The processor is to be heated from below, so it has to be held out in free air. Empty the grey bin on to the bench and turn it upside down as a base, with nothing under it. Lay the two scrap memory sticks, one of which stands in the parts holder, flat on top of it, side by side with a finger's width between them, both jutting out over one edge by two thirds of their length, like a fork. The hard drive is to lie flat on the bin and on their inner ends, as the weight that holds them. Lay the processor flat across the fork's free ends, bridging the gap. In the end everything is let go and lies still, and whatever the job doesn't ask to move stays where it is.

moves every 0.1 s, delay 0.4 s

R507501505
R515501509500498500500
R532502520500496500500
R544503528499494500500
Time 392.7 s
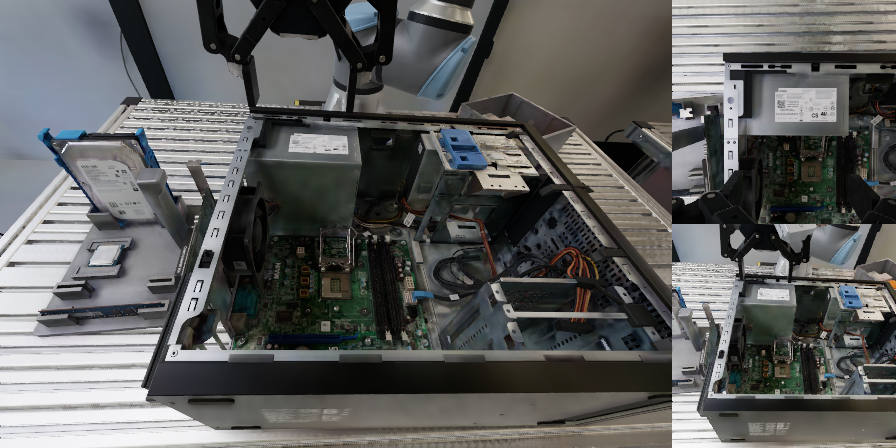C549 R495537318501600503600499500088

R556504537499493500500
R560504539499492500500
R563504540500492500500
R563505540499492500500
R563505541499492500500
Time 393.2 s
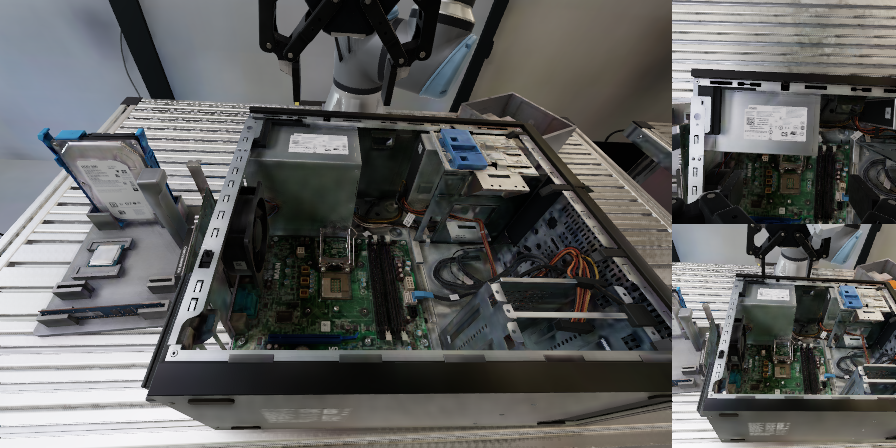C549 R510538328500600503600499507088

R563505541499491500500
R563505541500491500500
R562505541500492500500
R562505541499492500500
R563506541499492500500
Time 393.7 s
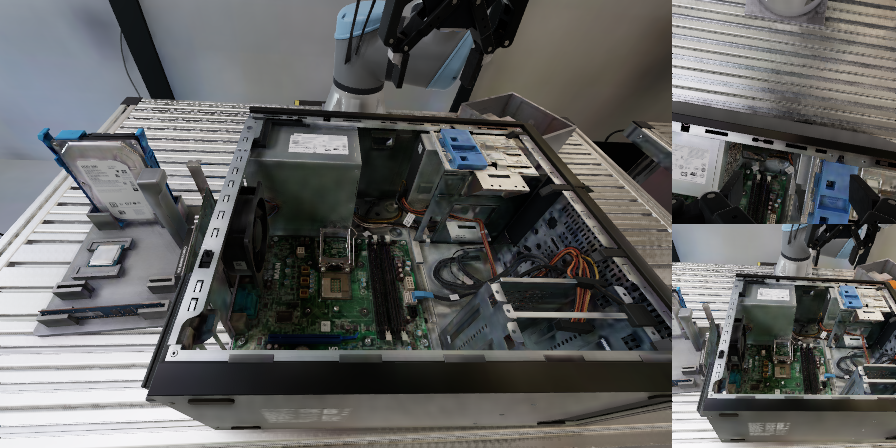C549 R539540347500600502598500520088

R563508540499492500500
R562511540500492500500
R561515539500492500500
R561519539500491500500
R556524536499492500500
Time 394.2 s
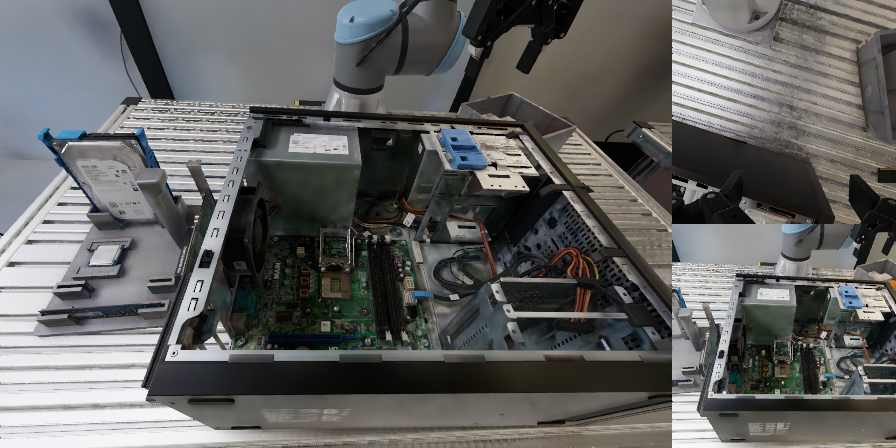C549 R571543368500600501594500534088

R551527534499493500500
R538523525500495500500
R528517518500496500500
R513508508
R506502503
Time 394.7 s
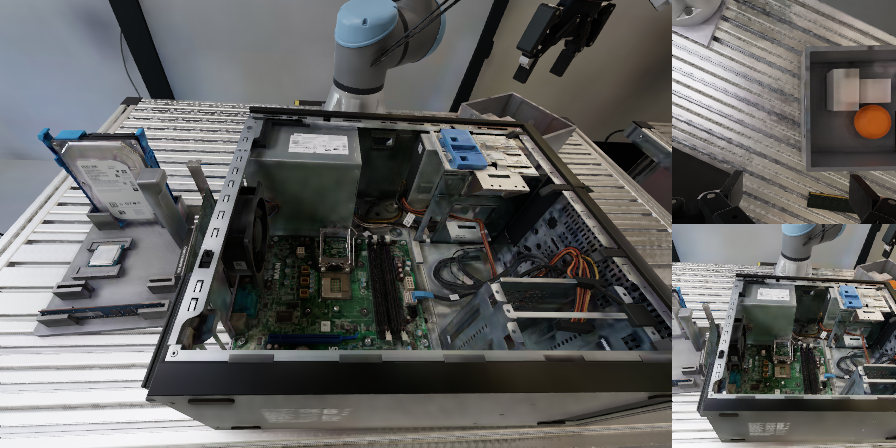C549 R596553385500600500589500546088

hold
hold
R499504508500500500495
R497509516500500500495
R494520534500500500484
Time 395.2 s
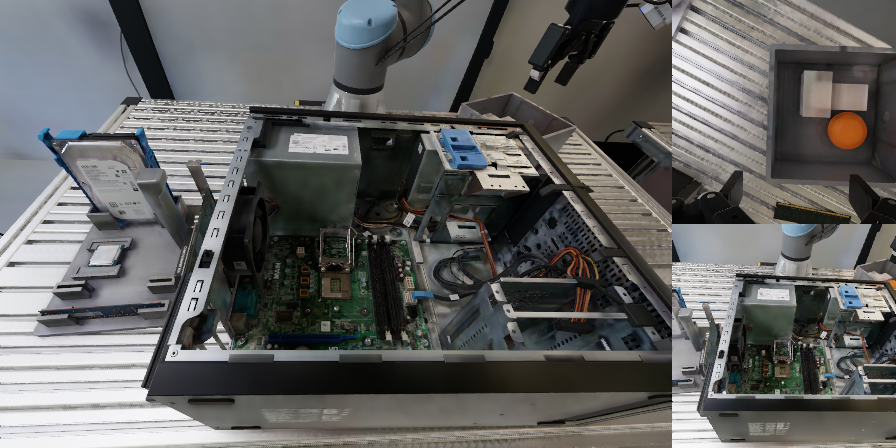C549 R601556388500600500588500548088

R491527545500500500489
R490531553500500500477
R490531552500500500488
R492524541500500500483
R494517530500500500495
R497508514500500500495
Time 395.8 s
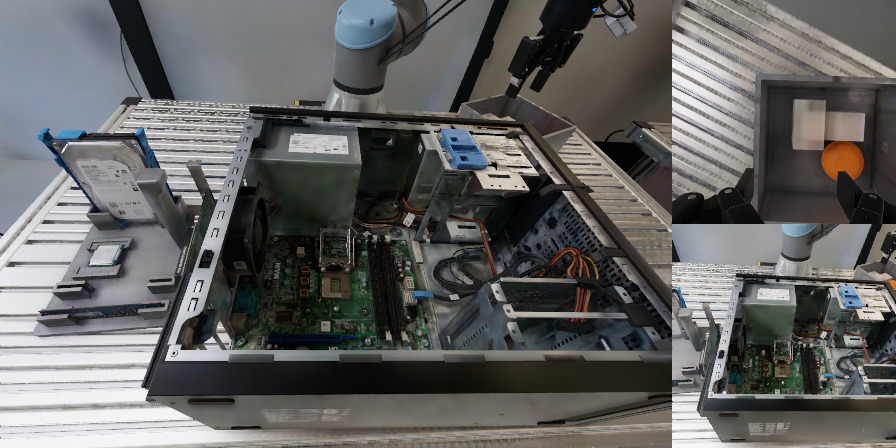C549 R598565403500600500588500548071

R499504506
hold
hold
hold
R500510500
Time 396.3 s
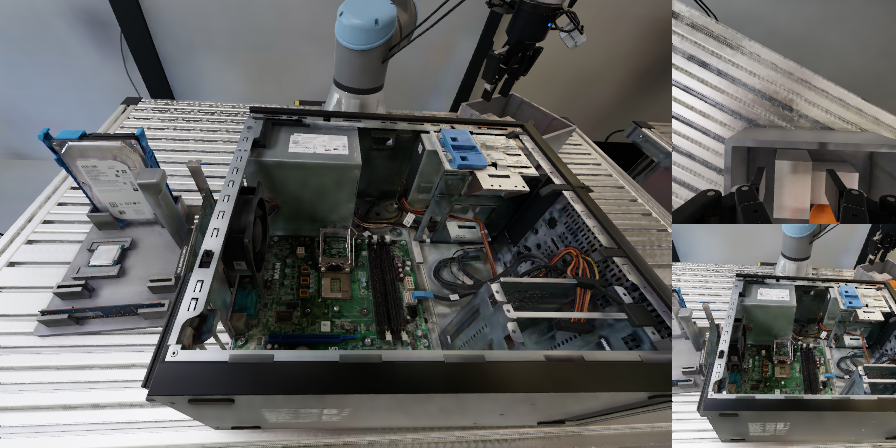C549 R596572416500600500588500548054

R500520500
R500528500
R500529500
R500526500
R500522500
R500512500
R500505500
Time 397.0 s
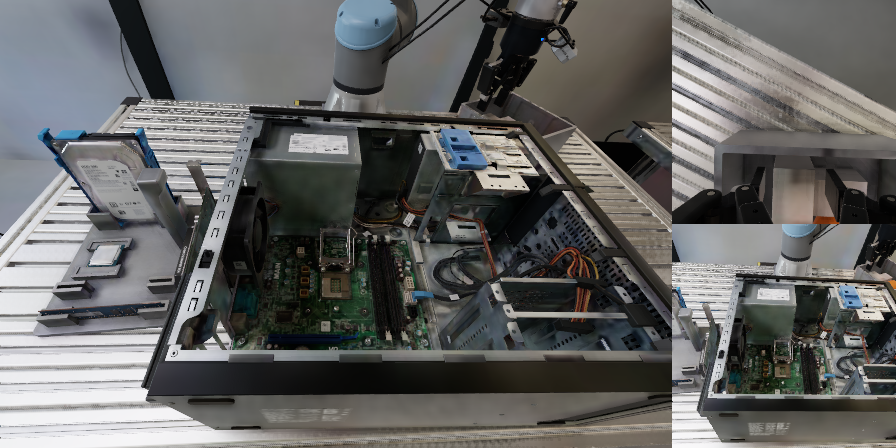C549 R596581416500600500588500548054

R500499500500500500460
R500499500500500500460
R500499500500500500460
R500499500499500500460
R500499500500500500460
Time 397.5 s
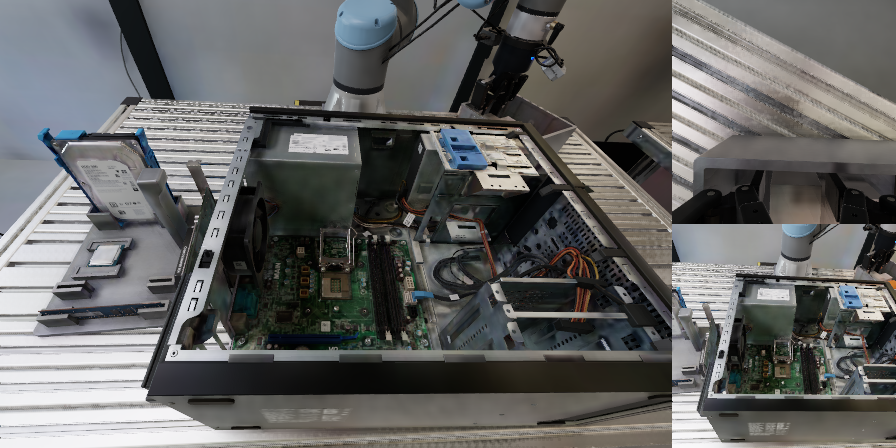C549 R596586416500600500588500548047

R500500500500500499460
hold
hold
hold
hold
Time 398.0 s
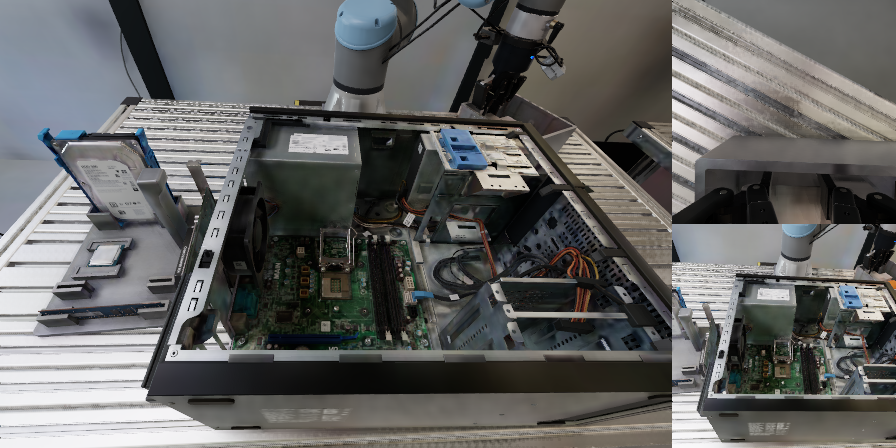C549 R596586416500600500588500548041

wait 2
R500489500
R500479500
R501456500
R501443500
R515440492500491500490
R528450484500483500490
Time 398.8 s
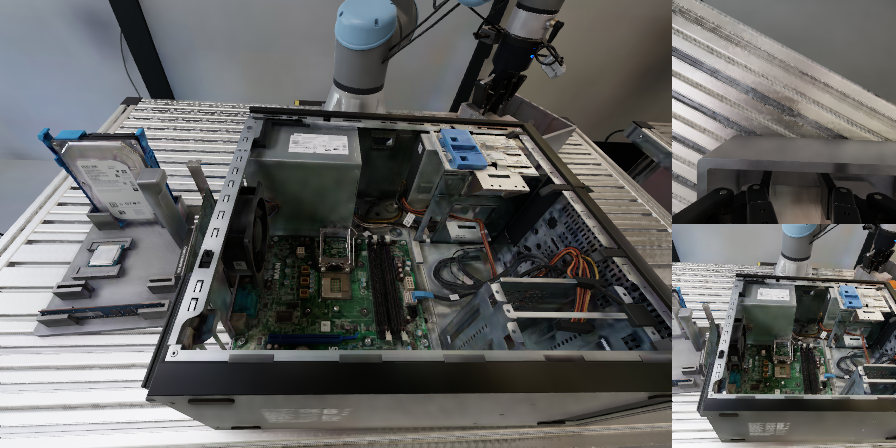C549 R596583416500600500588500548041

R546473475500473500490
R553490471500469500490
R558503468500466501490
R558502468500466500490
R558502468500466500490
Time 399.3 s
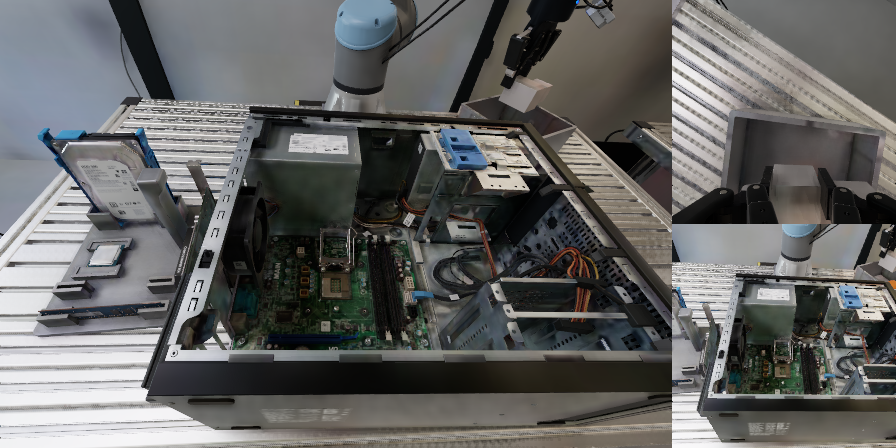C549 R607560410500600500574499567041

R558501468500466500490
R558506468500466500490
R557511469500467500490
R538536479500478500490
R520557489500488500490
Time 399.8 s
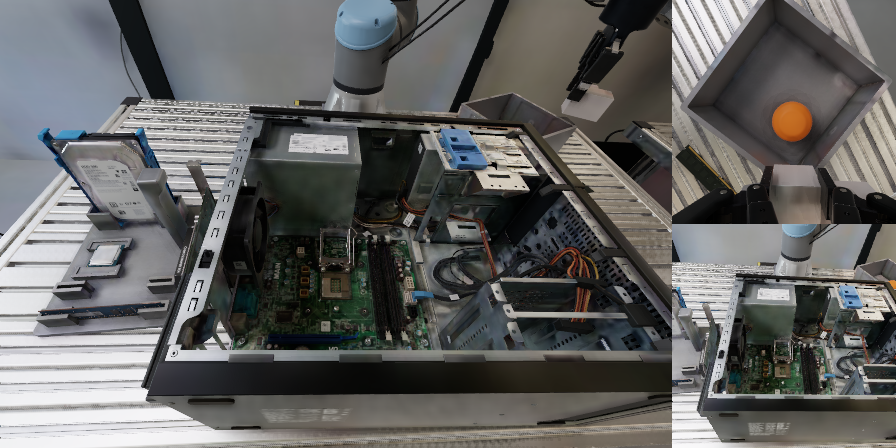C549 R634561395500600500528500596041

R503562498
R502551499
R500533500
R499524500
R499511500500500500514
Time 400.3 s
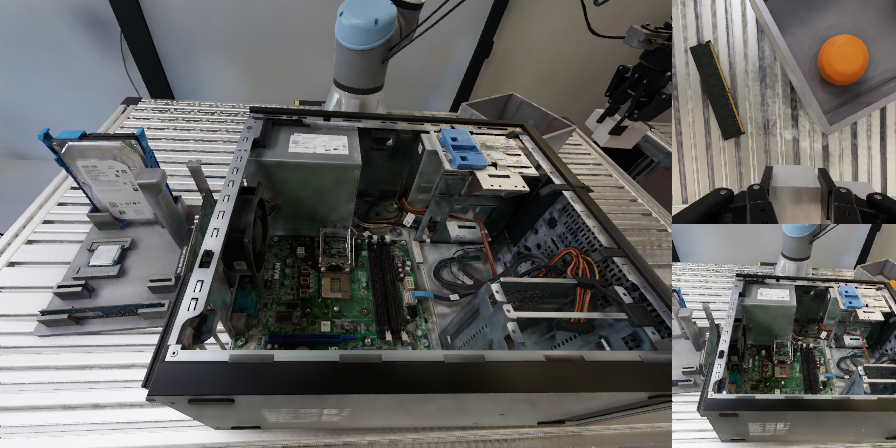C549 R648579388500600500502500600041

R499506500500500501513
R500501500500500501513
R500501500500500501508
hold
hold
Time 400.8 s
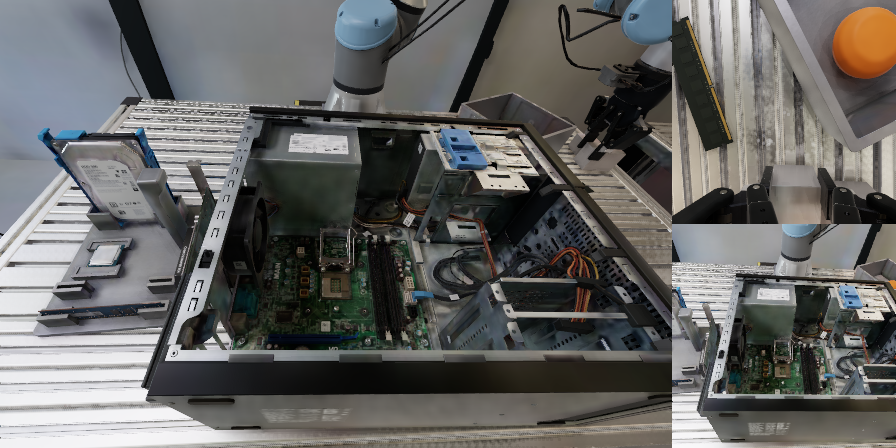C549 R648587388500600500502500600047

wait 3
R500490500500500499500
R500479500500500498500
R496458502500501494500
R492446504499502492500
R469461517498503482510
R450484528498504474510
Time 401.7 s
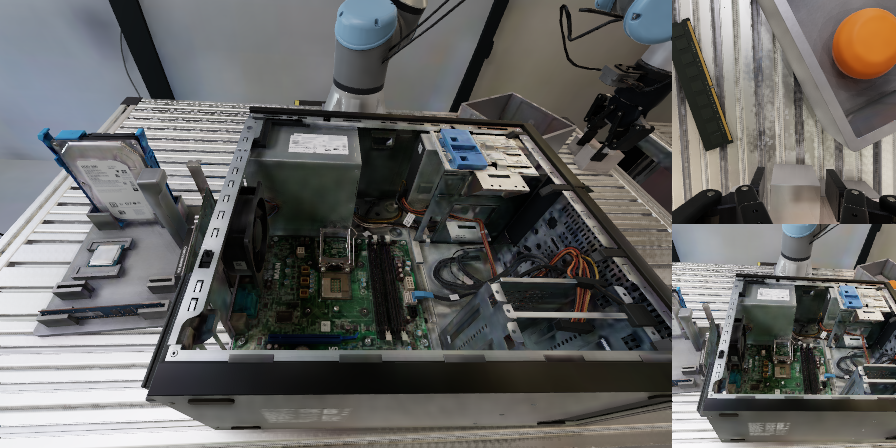C549 R648584388500600500502500600054

R439502534498505470515
R444502531498505472506
R458503523499503479508
R469502517499502485500
R486500507500501493500
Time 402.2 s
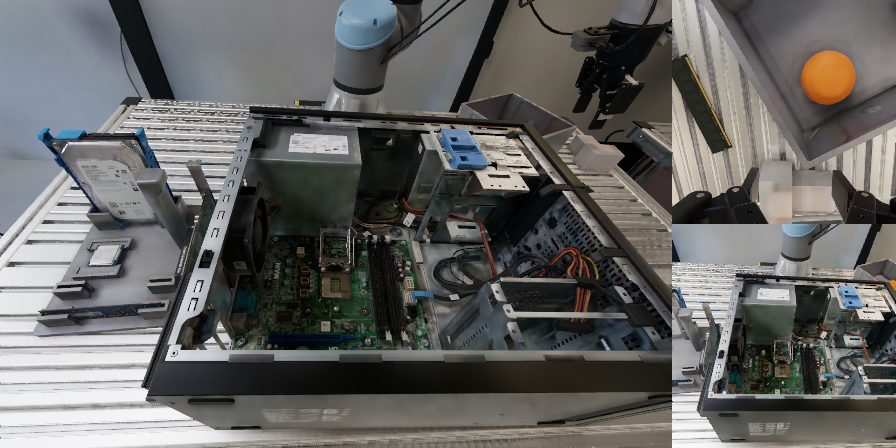C549 R632571397530595497507501600065

R494500503499501497500
hold
hold
hold
hold
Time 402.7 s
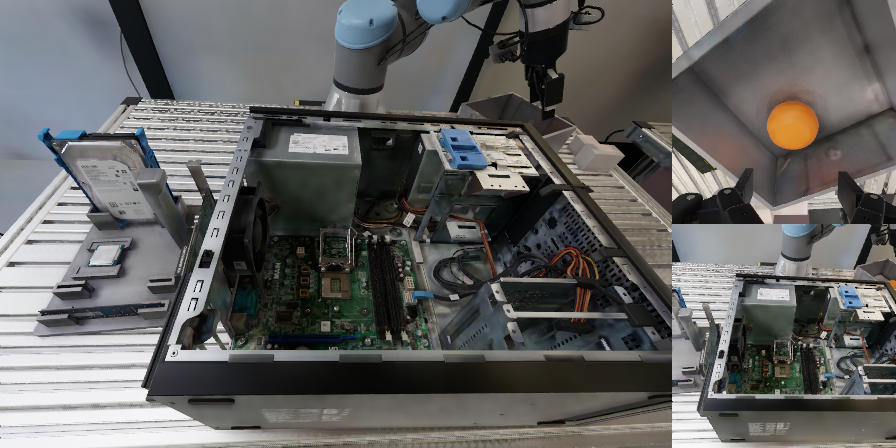C549 R620572404550587495511500599073

R499508501
R499516500
R500530500
R500538499
R500537500
R499530500
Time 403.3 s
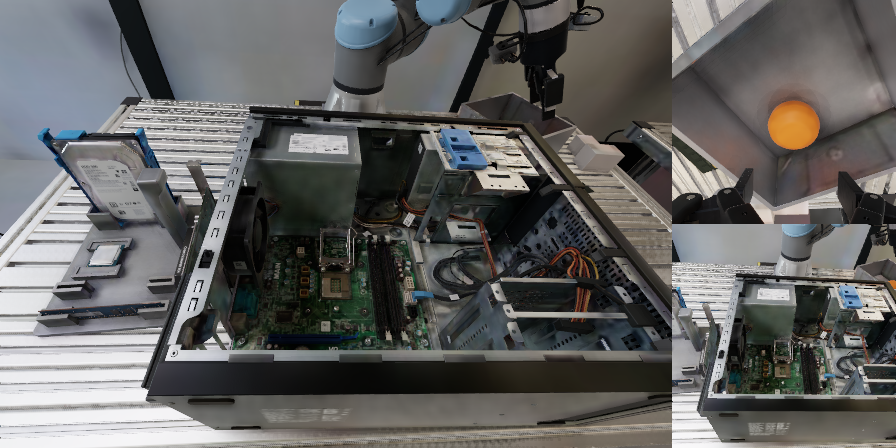C549 R619575404550587494511500599073

R500521500
R500518500
R500510500
R500505501
R500500500500499500460
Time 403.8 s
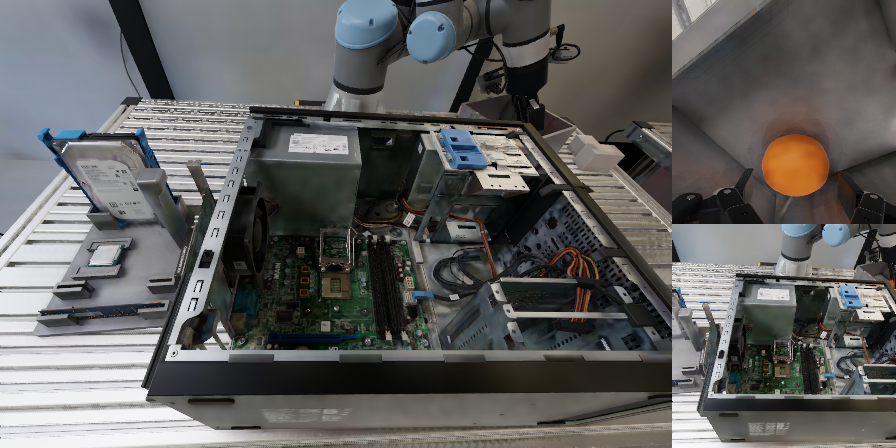C549 R619589404550587494511500599073

R500500500500500500460
R500499500500500500460
R501499500500500500460
R500500500500499500460
R501500499500500500460
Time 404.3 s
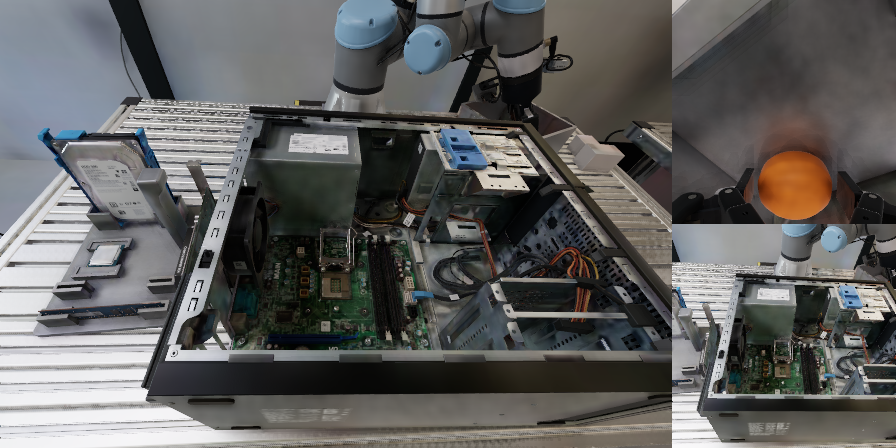C549 R619592404550587495510500599059

R500500499
hold
hold
hold
R500490501
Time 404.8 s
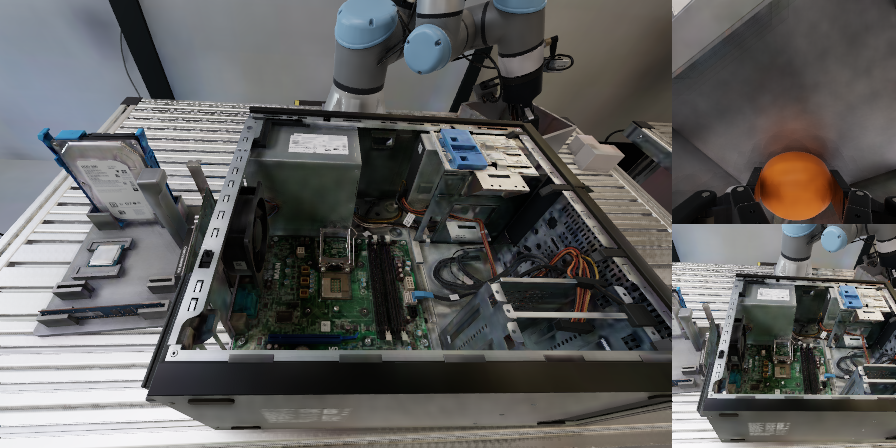C549 R620591403550587494511500599059

R500480500
R501458499
R500446499
R489439492500497499490
R477445485500495499490
R458467472499492499490
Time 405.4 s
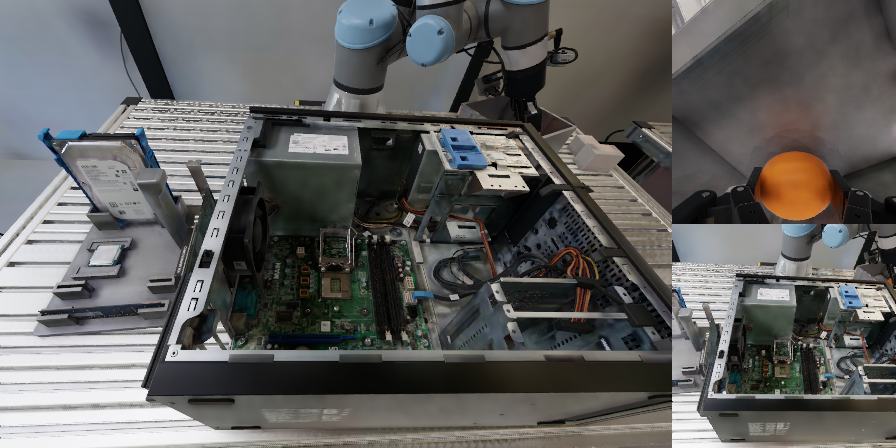C549 R619586404549587495511499599059

R447486466499490499490
R438500462499489500490
R439500462500488500490
R441507463500489500490
R443514464500489499490
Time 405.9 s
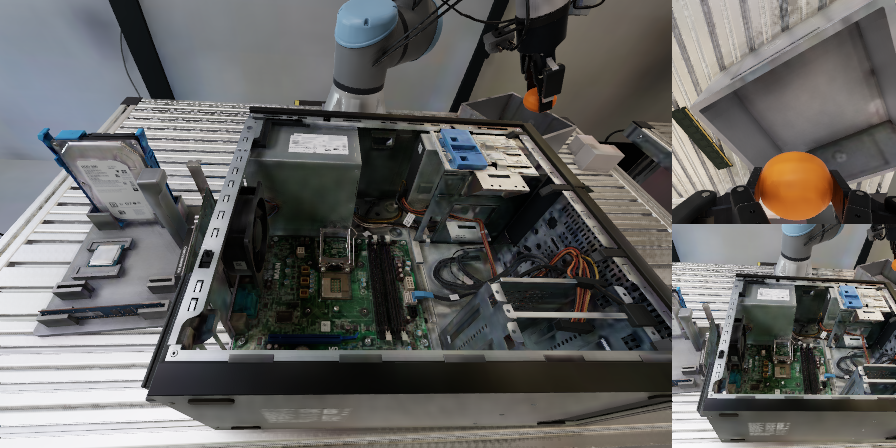C549 R606566395550587500502500600059

R464537477499494499490
R483555489499497500490
R499558500
R499545500
R500529500
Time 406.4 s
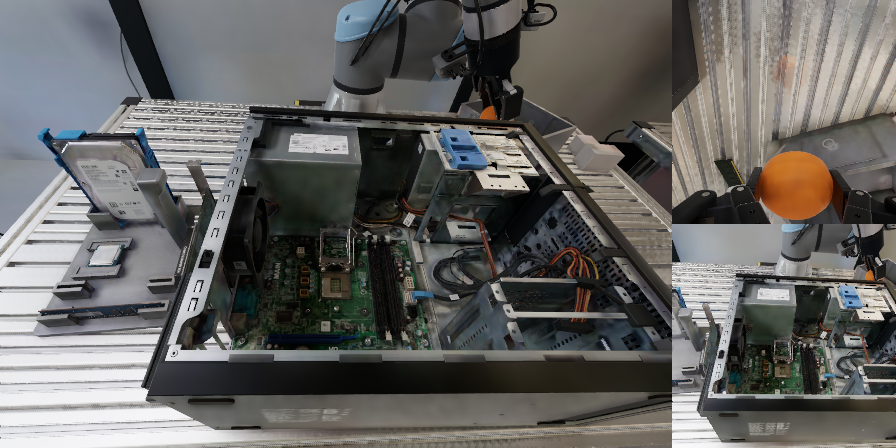C549 R580575379550586508485500599059

R500521501
R500510500500500500514
R500504501500500500513
R500500500500500500513
R500500500500500500508
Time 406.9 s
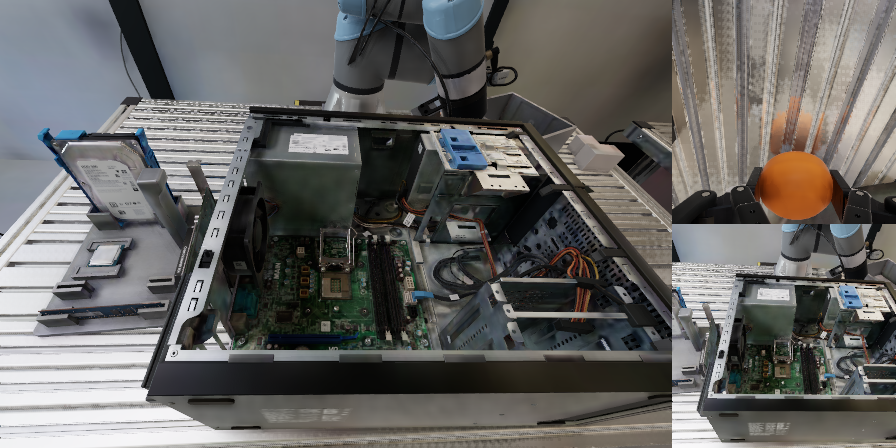C549 R580592379550587508484500599059

hold
hold
hold
hold
R500490500500499501500
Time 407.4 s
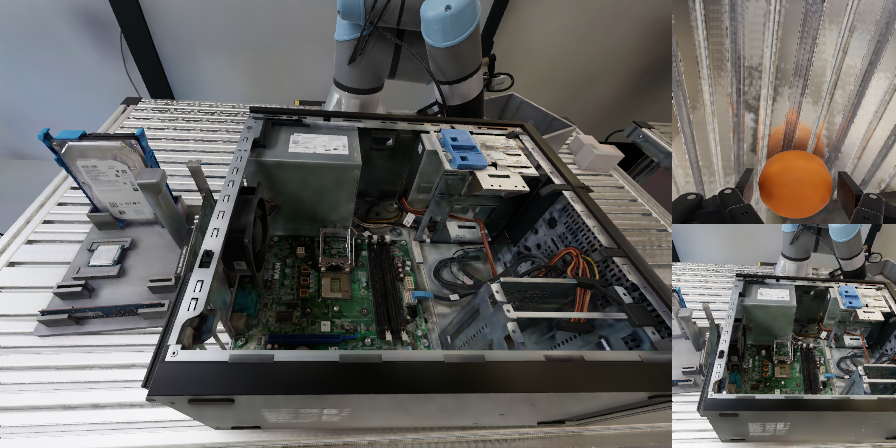C549 R580592379550587508484500599072

R500481500499499502500
R499461499498498504495
R499450500497497505495
R505448514496494509488
R512456529495492512492
R520476549495490516483
R524491558495489517490
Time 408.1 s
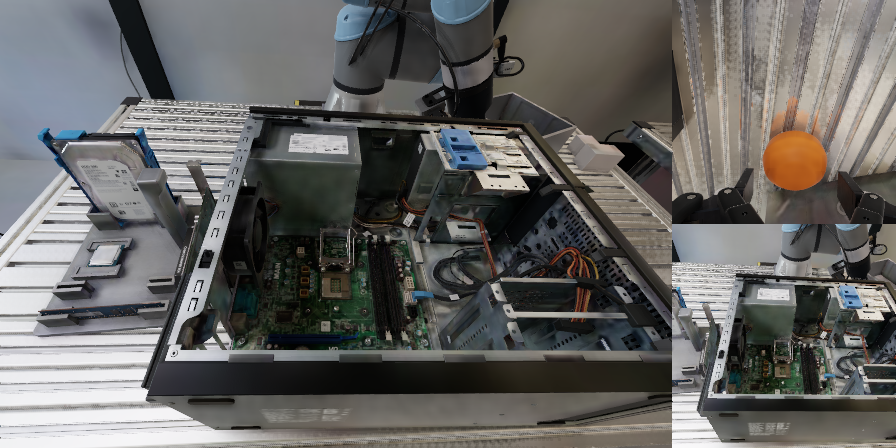C549 R580580379546589507482501598068

R526502566495488518481
R526501565495488517491
R524501560495489516484
R523502555495490515492
R517502541496493511490
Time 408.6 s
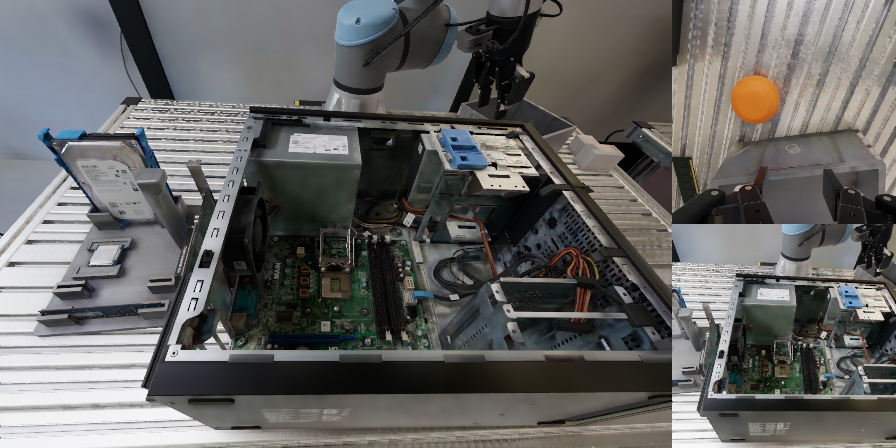C549 R588570400523597506466503594050

R513501530497495508500
R506500513499498504500
R502500506
hold
hold
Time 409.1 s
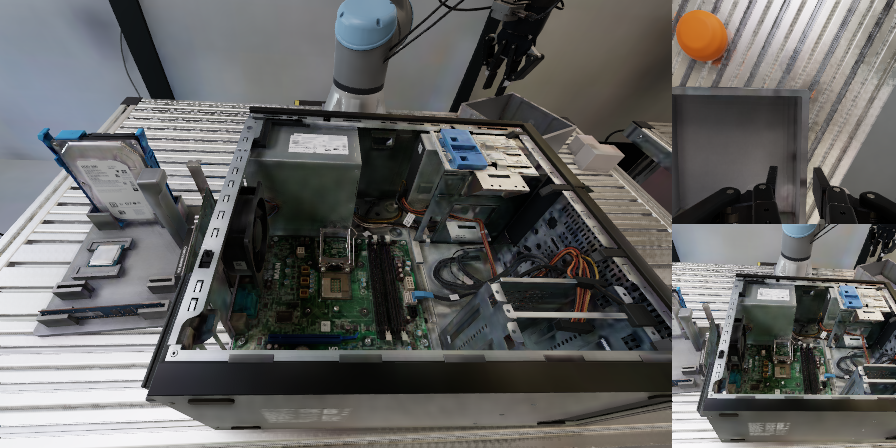C549 R597570423502600500453500588031

hold
R500506500
R500513500
R500523500
R500528501
R500526501
R500521500
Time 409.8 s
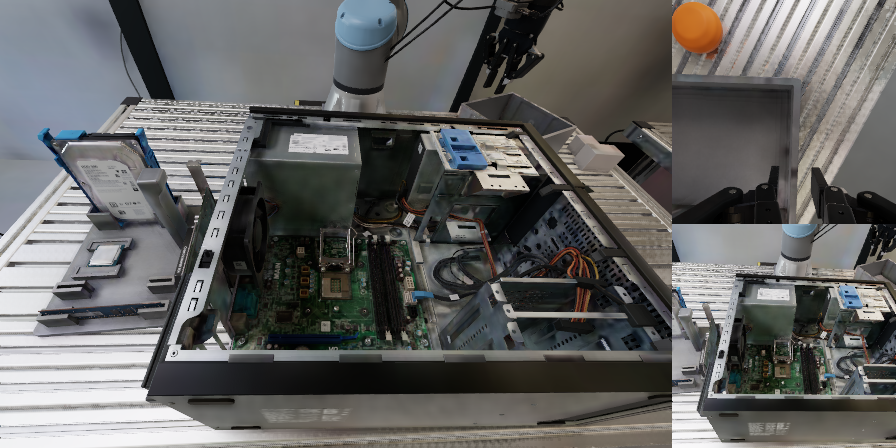C549 R598572424500600500452500588031

R500511500
R500505500
R500500500500500500470
R500499500500500500470
R500499500500500500471
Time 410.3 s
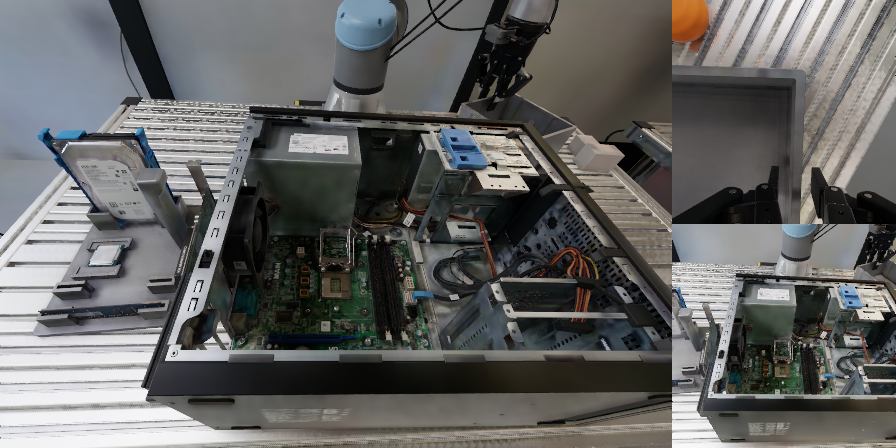C549 R598583424500600500452500588031

R500499500500500500488
R500500500500500499491
R500500500500500499491
R500500500500500500491
hold
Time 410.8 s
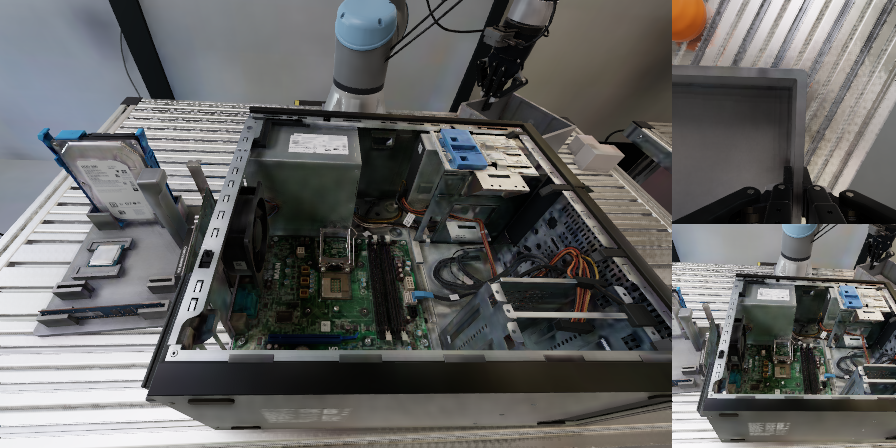C549 R598582424499600500452500588009

hold
R499489501503500501491
R498478503506500503491
R495462507516500508491
R493455510524500513491
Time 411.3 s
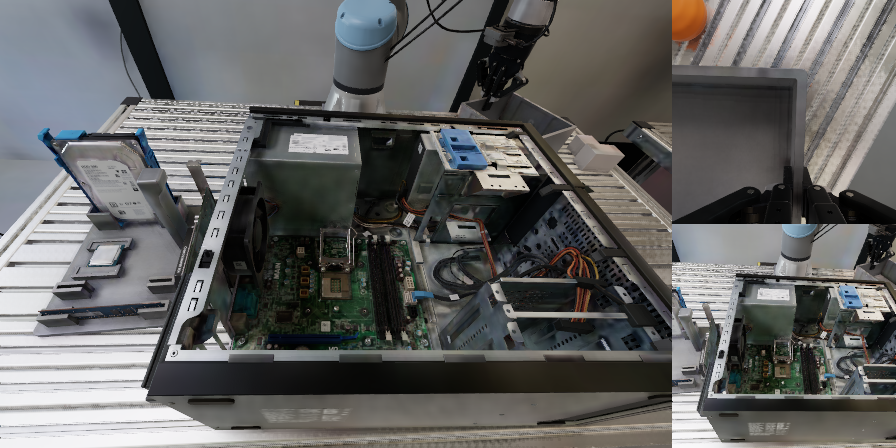C549 R598582425499600501452499588009

R493451508530501516491
R495454506530501516491
R496461501530501516491
R498464499531500515491
R500470494531500516491
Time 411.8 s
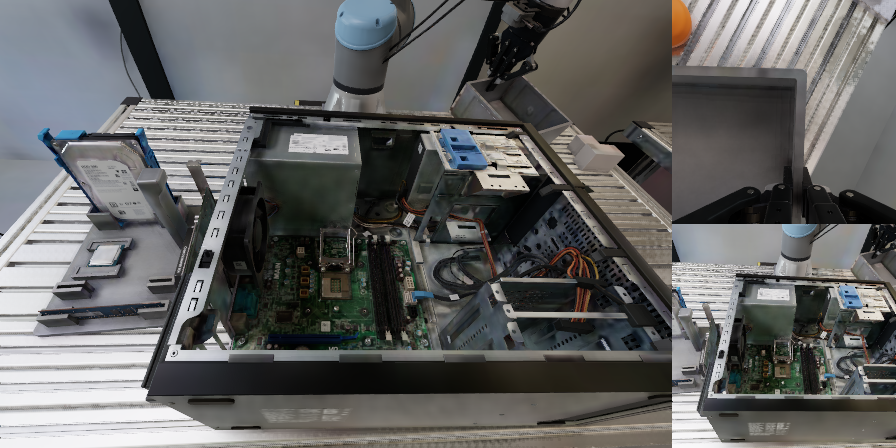C549 R595564428483593532456464582009

R501473492531500516491
R502480489530500516491
R503484488530501516491
R504491487530501516491
R504495486531501516491
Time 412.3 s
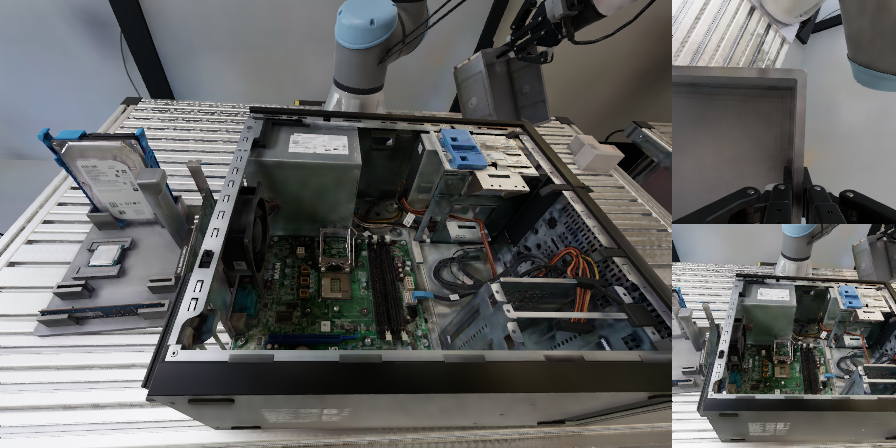C549 R594550426464565567470424557009

R503502488527500514491
R503506489524500512491
R501510493514500507491
R501511496508500504491
R500507499
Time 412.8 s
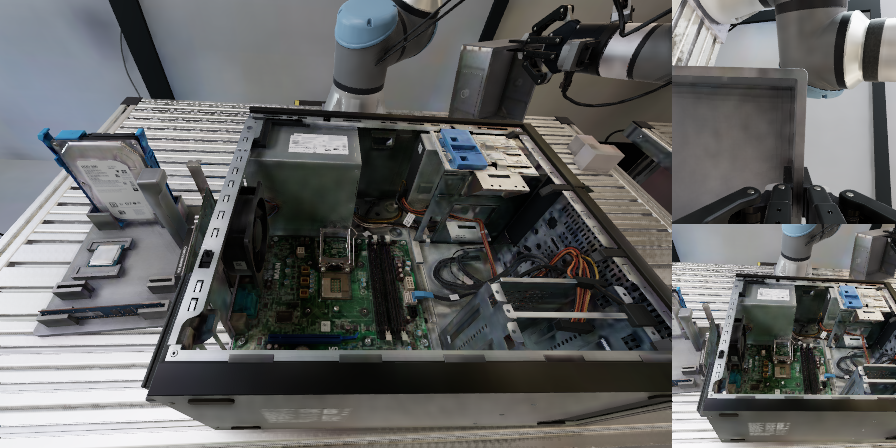C549 R596546421454516587493401514009

R500504500
R500500500500500500519
R500500500500500500519
R500500500500500500519
R500500500500500500508
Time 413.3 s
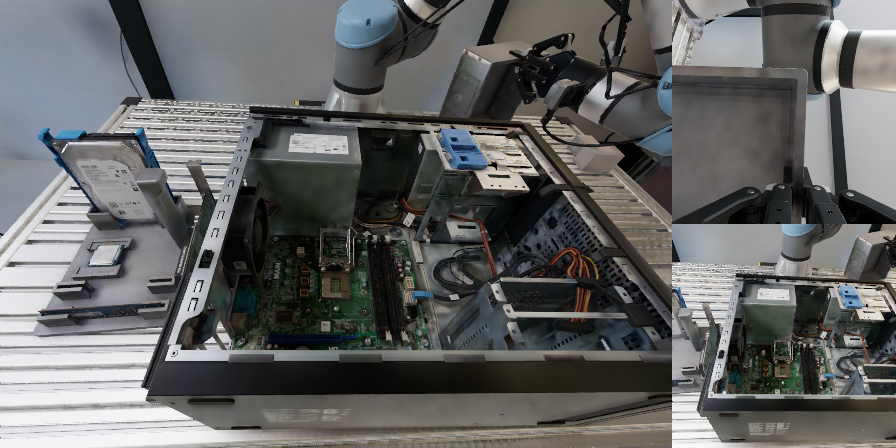C549 R596550419453501588500400501009

hold
hold
R505500491
R510500481
R513496473492500496509
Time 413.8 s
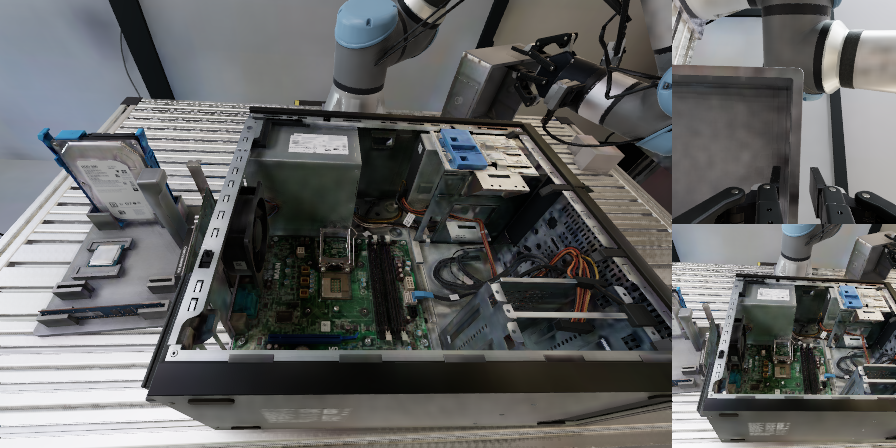C549 R596550419453501588499400501028

R513491473485500492509
R508486483475500487521
R504484494472500485512
R498485503470500484522
R498488505470500485511
R496492507470500485518
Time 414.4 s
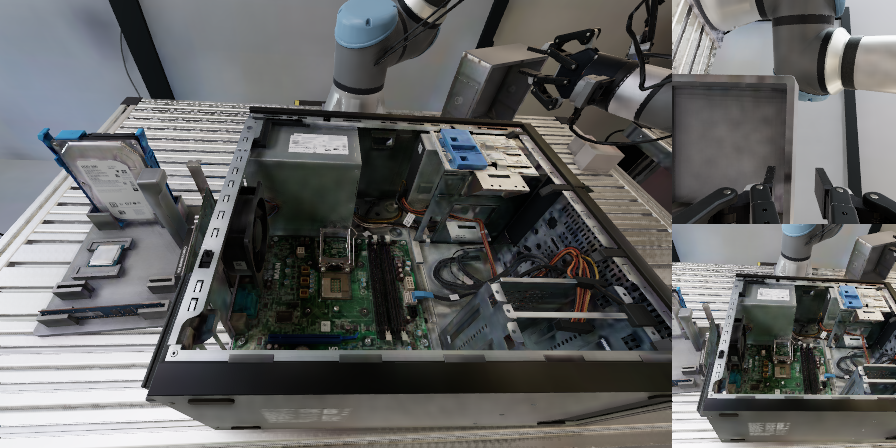C549 R601548409454519587491402517038

R496494509470500485508
R494497511470500484514
R494499512470500484506
R493501513470500484512
R493502513470500485506
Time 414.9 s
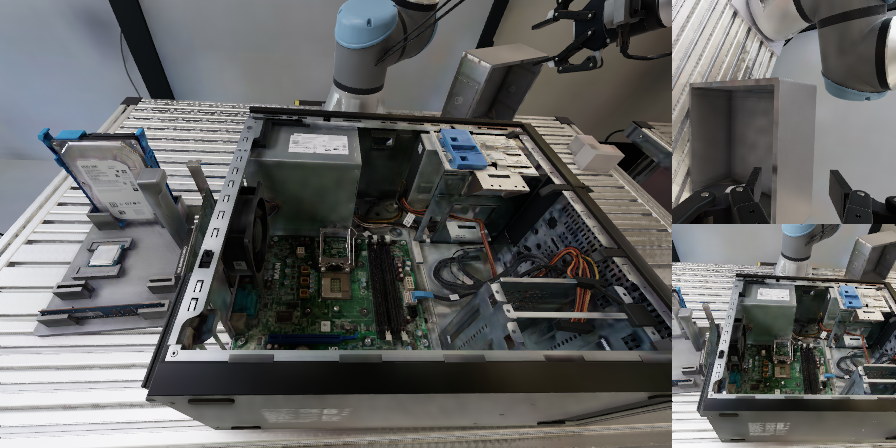C549 R600543412465568565468426560068

R493502514470500485512
R493502513471500485505
R494501511477500487508
R496500508482500490500
R498500504491501495500
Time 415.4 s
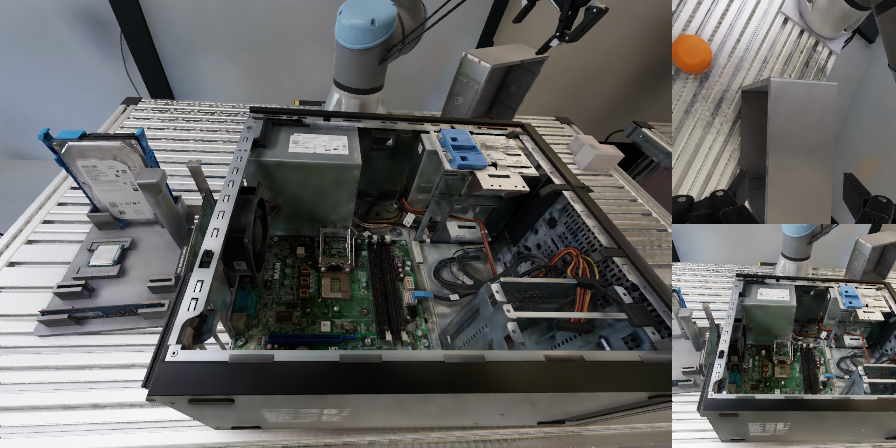C549 R597543417487596524455472585080

R499500501496500498500
hold
hold
hold
hold
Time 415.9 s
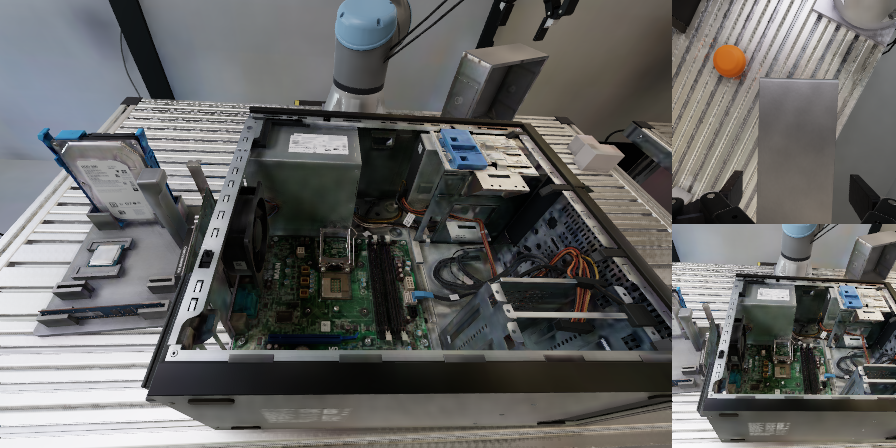C549 R595544420500600500454500589088

R500509502
R500518503
R500525503
R500524501
R500521500
R500518500
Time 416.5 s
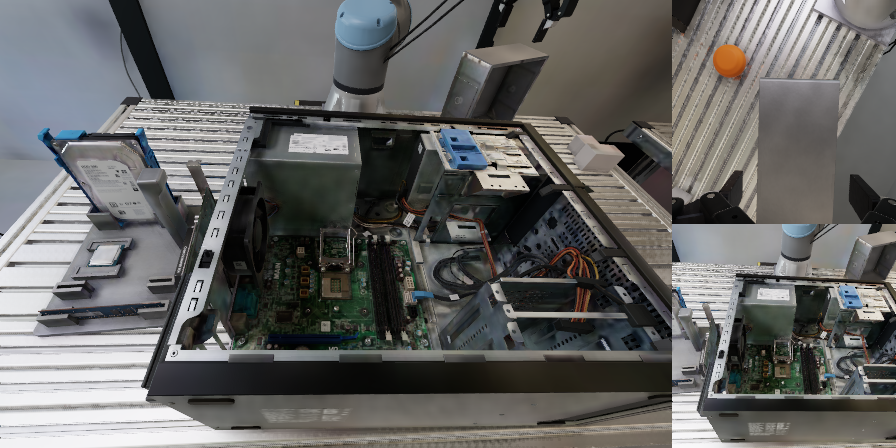C549 R595547421500600500453501588088

R500511500
R500505500
R500500499500500500460
R500500499501500501460
R500500500501500501460
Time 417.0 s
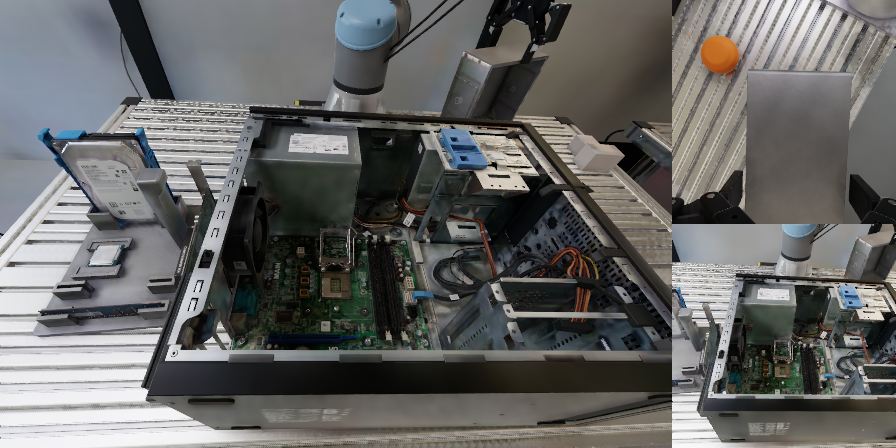C549 R595555421500600500453500588088

R500500501500500500460
R500500501500500500460
R500500500500500500460
hold
hold
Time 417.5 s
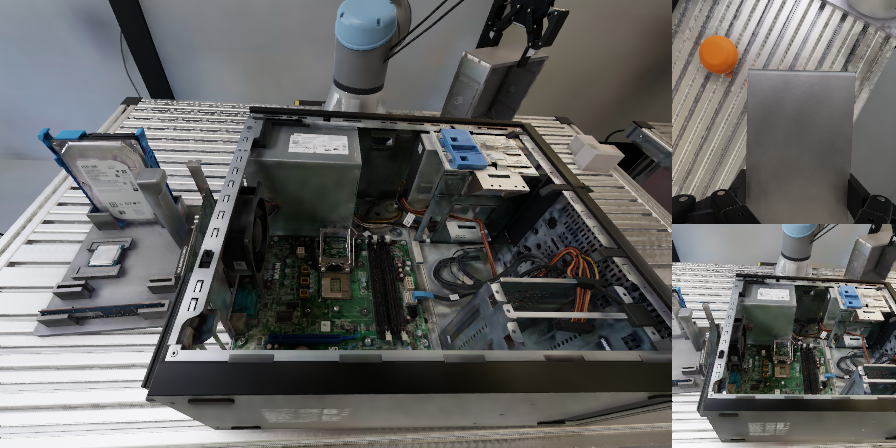C549 R595555421500600500453500588079

hold
R504496493505500503490
R507492487511500505490
R512492477520500510490
R514494474526500513490
R516501471529500515490
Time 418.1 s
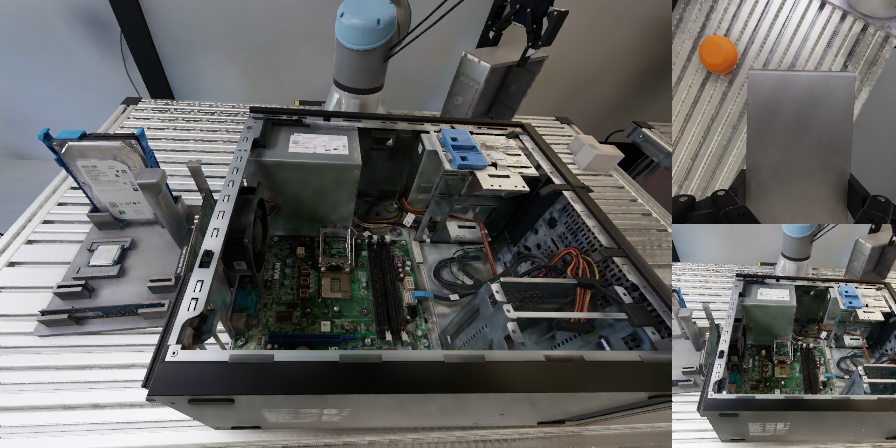C549 R595555421499600501453498588079

R515505472529501515490
R514512473529500515490
R513515474530500516490
R512522477530500515490
R511526478530501515490
